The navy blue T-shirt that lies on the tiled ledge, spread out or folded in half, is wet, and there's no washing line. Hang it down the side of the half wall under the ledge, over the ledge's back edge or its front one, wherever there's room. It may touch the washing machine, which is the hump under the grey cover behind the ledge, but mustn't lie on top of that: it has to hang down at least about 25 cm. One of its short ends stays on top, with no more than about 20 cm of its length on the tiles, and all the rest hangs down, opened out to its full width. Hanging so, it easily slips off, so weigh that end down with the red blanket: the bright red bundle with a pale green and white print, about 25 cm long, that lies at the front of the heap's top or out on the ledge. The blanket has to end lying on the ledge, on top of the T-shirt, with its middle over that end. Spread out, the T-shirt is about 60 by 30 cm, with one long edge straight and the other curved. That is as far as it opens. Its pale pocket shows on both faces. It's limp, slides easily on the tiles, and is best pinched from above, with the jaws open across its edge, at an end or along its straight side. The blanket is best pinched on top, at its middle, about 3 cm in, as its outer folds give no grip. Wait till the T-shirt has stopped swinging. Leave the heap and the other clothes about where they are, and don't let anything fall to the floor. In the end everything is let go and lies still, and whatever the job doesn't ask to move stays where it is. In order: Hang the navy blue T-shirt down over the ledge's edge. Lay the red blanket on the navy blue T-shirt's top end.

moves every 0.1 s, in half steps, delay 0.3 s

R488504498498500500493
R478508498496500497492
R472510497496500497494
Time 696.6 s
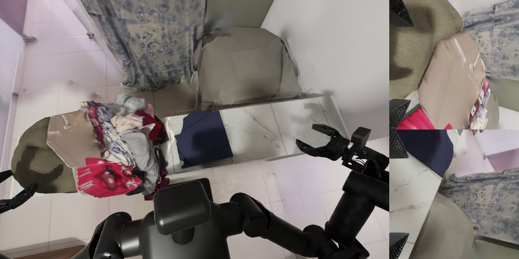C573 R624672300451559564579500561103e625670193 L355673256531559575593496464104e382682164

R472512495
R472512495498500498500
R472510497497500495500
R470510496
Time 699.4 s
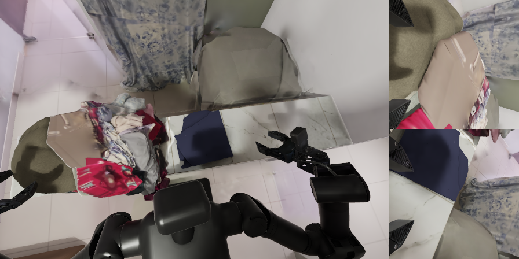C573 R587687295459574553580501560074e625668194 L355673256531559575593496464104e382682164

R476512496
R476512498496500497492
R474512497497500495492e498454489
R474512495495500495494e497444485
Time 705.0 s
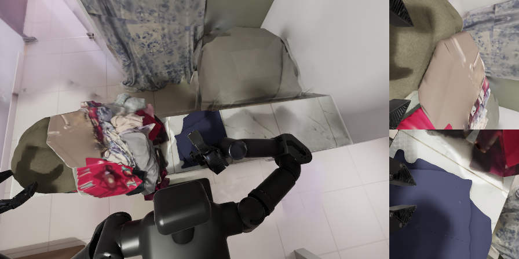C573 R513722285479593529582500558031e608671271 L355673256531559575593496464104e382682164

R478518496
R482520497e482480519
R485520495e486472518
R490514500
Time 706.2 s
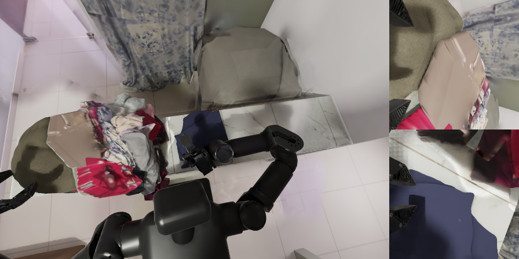C573 R503731284480594528582501557031e600665280 L355673256531559575593496464104e382682164

R494508497e490474510
R496504501
R494506499
R494506499
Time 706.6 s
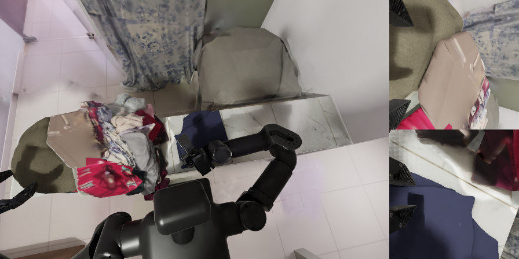C573 R502733283480594527582501557031e599664281 L355673256531559575593496464104e382682164

R494506499e488484508
R494508499e488480508
R496506501
R494506499
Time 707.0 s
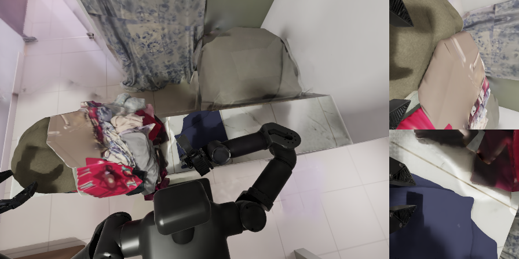C573 R501733284480594528582500558031e597662282 L355673256531559575593496464104e382682164

R494506499
R496504499e491484506
Re493484505
hold
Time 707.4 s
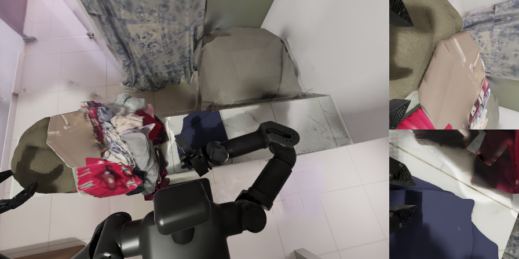C573 R500735283480594528582500558031e596660283 L355673256531559575593496464104e382682164

hold
hold
R500504500
R500506500
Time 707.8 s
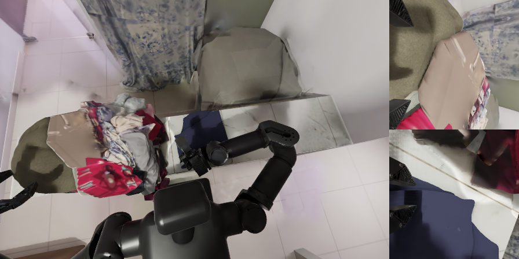C573 R500735283480594528582500557031e595658284 L355673256531559575593496464104e382682164

R500510498
R500510498e493490505
R498510498e491486504
R500506502
R500506500
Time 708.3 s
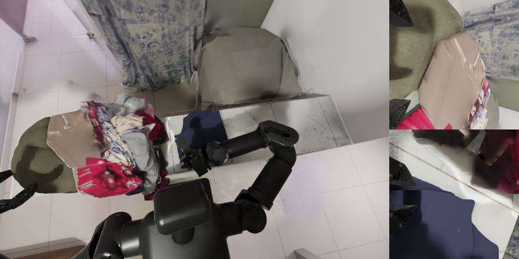C573 R499736283480594528582501557031e595658284 L355673256531559575593496464104e382682164

R500508500
R500510500
R500510498498500498500e493490505
R500510500e491488504
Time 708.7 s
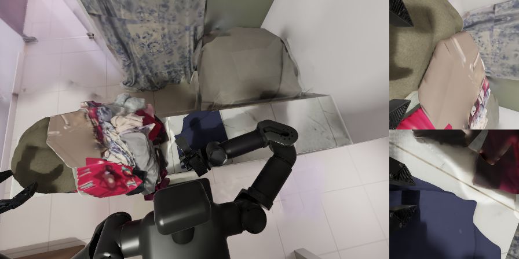C573 R499738283480594528582500557031e594657285 L355673256531559575593496464104e382682164

R499506504
R501508504
R501510504
R502512502
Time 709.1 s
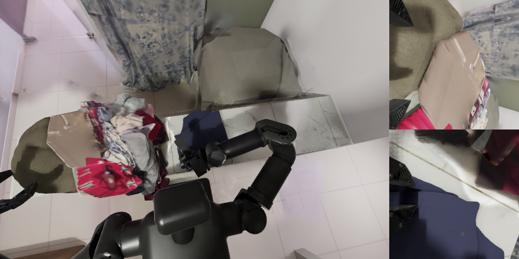C573 R499739283481594527582500558031e593656285 L355673256531559575593496464104e382682164

R502508500
R502508500
R500500500
hold
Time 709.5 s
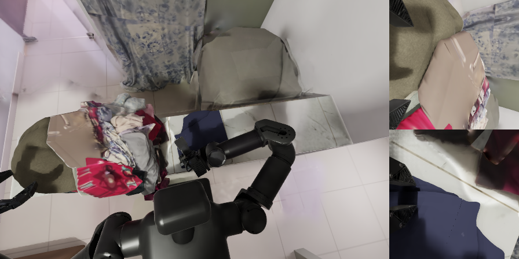C573 R499740283480594528582500558031e592657285 L355673256531559575593496464104e382682164

hold
hold
R500502502502500500470
R500502502502500500470
